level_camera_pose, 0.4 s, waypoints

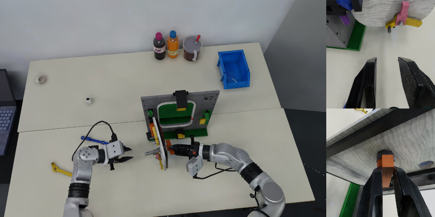R 15 831 248, -95 25 16, -14 -87 48, 11. L -145 892 250, 77 60 23, 24 6 -97, 24. Camera 1017, -2 90 44, 100 2 0
R504708312405525516486413548011 L464723313577560523524506403024

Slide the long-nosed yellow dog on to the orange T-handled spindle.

R504708312405525517486413548000 L448737307541590517513513402025
